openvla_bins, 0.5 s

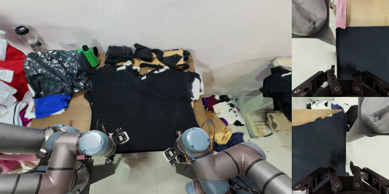R 163 267 696, 0 43 90, 2 90 -43, 51. L -168 274 692, 0 43 90, -1 -90 43, 54. Camera 762, 0 -43 -90

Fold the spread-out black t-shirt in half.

128 128 126 127 128 128 1 127 129 128 128 127 128 1
